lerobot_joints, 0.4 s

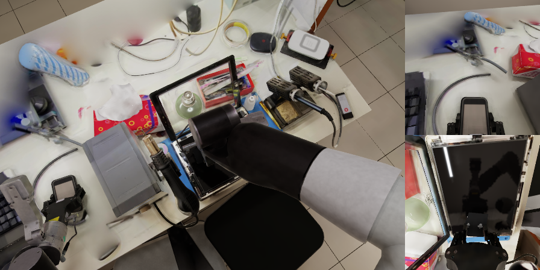R joints 111 44 -139 -89 -142 -24 -53, 434 -265 53, -1 3 -100, -100 -7 0, 36. L joints -11 17 34 -109 -70 48 70, 447 124 26, 63 4 -77, 5 -100 -1, 61. Camera 325 -200 756, 22 -11 -97, -32 -95 3
{"right_j1.pos": 111.0, "right_j2.pos": 43.8, "right_j3.pos": -139.1, "right_j4.pos": -88.5, "right_j5.pos": -142.2, "right_j6.pos": -23.8, "right_j7.pos": -52.7, "right_grip.pos": 52, "left_j1.pos": -11.0, "left_j2.pos": 16.6, "left_j3.pos": 34.4, "left_j4.pos": -109.1, "left_j5.pos": -69.9, "left_j6.pos": 48.1, "left_j7.pos": 69.8, "left_grip.pos": 88}

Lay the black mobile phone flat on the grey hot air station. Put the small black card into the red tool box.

{"right_j1.pos": 113.1, "right_j2.pos": 45.0, "right_j3.pos": -138.5, "right_j4.pos": -85.3, "right_j5.pos": -139.4, "right_j6.pos": -25.0, "right_j7.pos": -56.8, "right_grip.pos": 28, "left_j1.pos": -10.8, "left_j2.pos": 16.7, "left_j3.pos": 34.0, "left_j4.pos": -110.1, "left_j5.pos": -70.0, "left_j6.pos": 48.7, "left_j7.pos": 69.6, "left_grip.pos": 65}
